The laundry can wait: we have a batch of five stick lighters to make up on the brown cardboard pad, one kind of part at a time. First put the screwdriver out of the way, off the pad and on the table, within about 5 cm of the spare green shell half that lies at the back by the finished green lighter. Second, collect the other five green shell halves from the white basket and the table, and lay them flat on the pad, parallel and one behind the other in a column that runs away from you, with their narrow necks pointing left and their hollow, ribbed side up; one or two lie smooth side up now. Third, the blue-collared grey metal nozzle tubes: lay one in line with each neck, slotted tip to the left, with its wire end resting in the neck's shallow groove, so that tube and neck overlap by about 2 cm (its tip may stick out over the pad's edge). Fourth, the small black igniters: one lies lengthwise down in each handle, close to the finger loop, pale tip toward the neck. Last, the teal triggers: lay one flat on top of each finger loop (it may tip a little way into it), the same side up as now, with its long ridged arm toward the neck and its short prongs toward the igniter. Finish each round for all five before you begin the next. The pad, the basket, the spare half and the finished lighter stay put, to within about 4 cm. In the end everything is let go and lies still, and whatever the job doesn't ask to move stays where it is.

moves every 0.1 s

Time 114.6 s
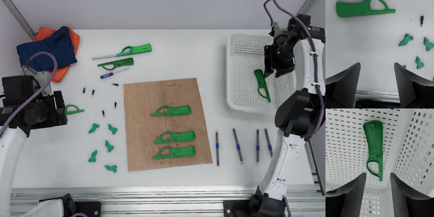C566 R609698375501597523600498504043 L415683318495588547599499513054

R497508510
R497508510
R497508509
R497507509
R498503507
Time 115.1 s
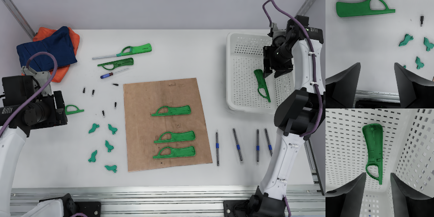C566 R609701376500597523600499504043 L415683318495588547599499513054

R498499505
R499497503
R499497501
R499497500
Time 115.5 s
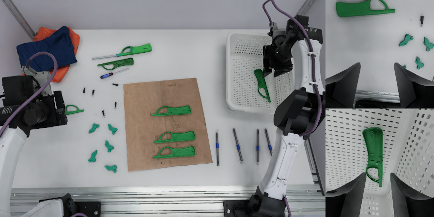C566 R609701377500597525600499504043 L415683318495588547599499513054

R499498500
R499498500
R499498500
R500498500
R500498499
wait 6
R497507501500499500500
R495516503500498500500
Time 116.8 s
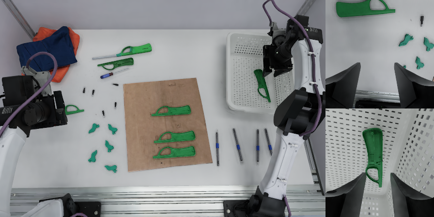C566 R609702377500597525600499504043 L415683318495588547599499513054

R494528504499498501500
R494534506498498501500
R496530507
R498531506
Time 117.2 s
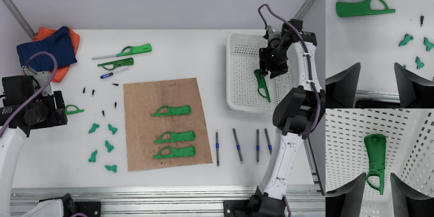C566 R608707378500597525600499506043 L415683318495588547599499513054

R498531501
R498529499497499501500
R498525499
R498522500
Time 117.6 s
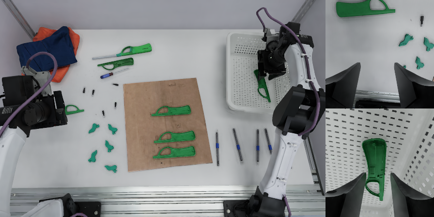C566 R608710379500597525600499506043 L415683318495588547599499513054

R498520499
R497520498497500501500
R497520496496500501500
R497520496496500501500
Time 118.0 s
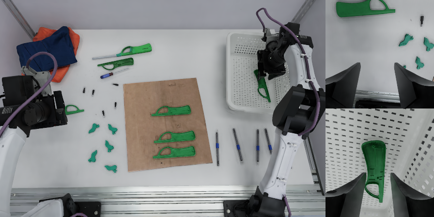C566 R608711379500597526600499506043 L415683318495588547599499513054

R497518497496500501500
R497517496497500501500
R498512497
R499504498
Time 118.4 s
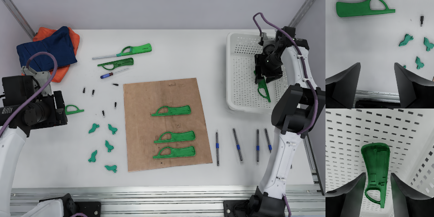C566 R607716378499598522600500507043 L415683318495588547599499513054

R501498502
R501498502
R501498502501500500495
R501498502501500500495
R501498501501500500480
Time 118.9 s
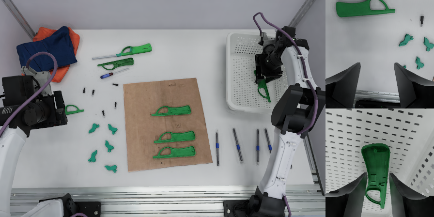C566 R607716378499597523600500507036 L415683318495588547599499513054

R501498501500500500483
R501498500500500500488
R501498500500500500492
R501498499500500500492
R501498499500500500492
R500489500
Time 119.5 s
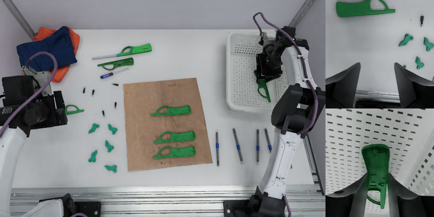C566 R607716378499597523600500507031 L415683318495588547599499513054

R500480500502500500490
R500458500505500499490
R499441499508500498490
R495415497511502498490
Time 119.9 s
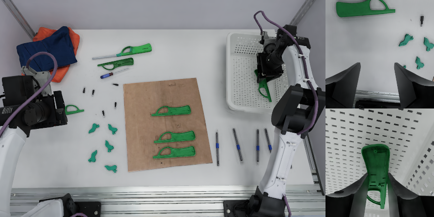C566 R607712377498597522600500507031 L415683318495588547599499513054

R492390499516504497490
R477384493517511499490
R463392484515517502490
R448424472509523506490
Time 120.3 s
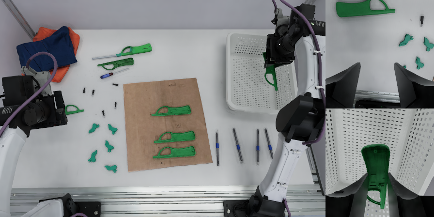C566 R601682377501592538600500499031 L415683318495588547599499513054

R441455466503526510490
R438485461498530512490
R440497466498533512490
R439499469499536511490
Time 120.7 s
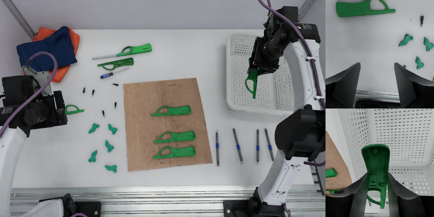C566 R581678364498595532597510477031 L415683318495588547599499513054

R438494473502537510490
R438490478503539510490
R438491481502540510490
R441493487500542509490
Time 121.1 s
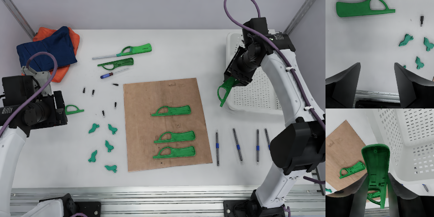C566 R559678355498596529584518449031 L415683318495588547599499513054

R443498489498544508490
R445501492496546505490
R448504494493547504490
R450508501493548501490
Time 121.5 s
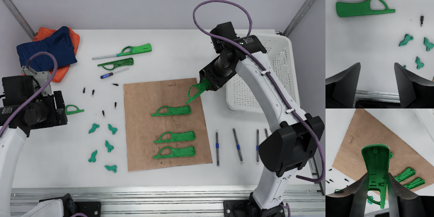C566 R538678352499597525559521422031 L415683318495588547599499513054

R453514504492549499490
R458529503491548494490
R462541502490546491490
R477557500489537488490
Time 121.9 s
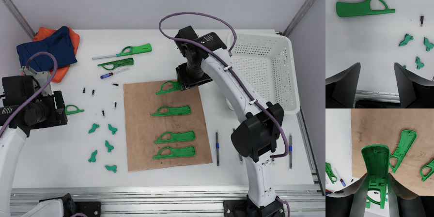C566 R519687355507599516526513404031 L415683318495588547599499513054

R490566499489528486490
R505561498490519487490
R510550500493512488490
R511532502496507491490
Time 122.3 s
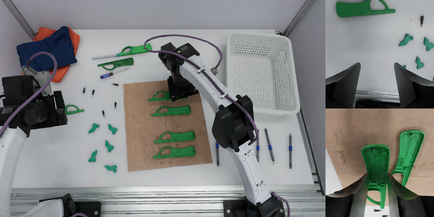C566 R515708354517598501510500400031 L415683318495588547599499513054

R510520503499504492490
R510509503500503494490
R511503502501503494490
R511499502501502495490
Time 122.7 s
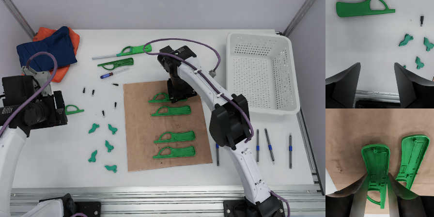C566 R515712354519598500508498400031 L415683318495588547599499513054

R510498502501502495490
R510499502501502495490
R510499501501502495490
R510501499500501495490
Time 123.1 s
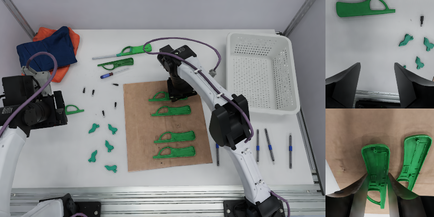C566 R515711355520598501507500400031 L415683318495588547599499513054

R508501497499501495490
R506501497499500497490
R504501497
R502501499
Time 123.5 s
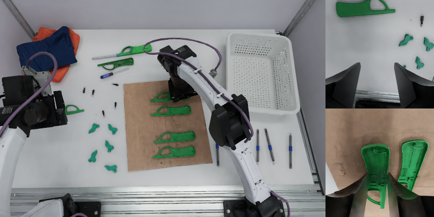C566 R517711355523597501507500400031 L415683318495588547599499513054

hold
hold
hold
hold
hold
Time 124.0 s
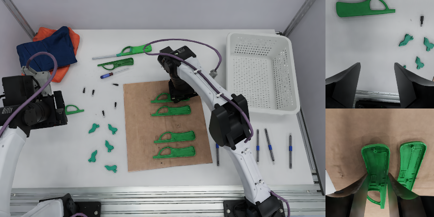C566 R517712354524597500507498400031 L415683318495588547599499513054

R499497501
R498497501
R498497502
R498497502
R498496502
R498496502
R498497501
R499497501
R499497501
R499497501
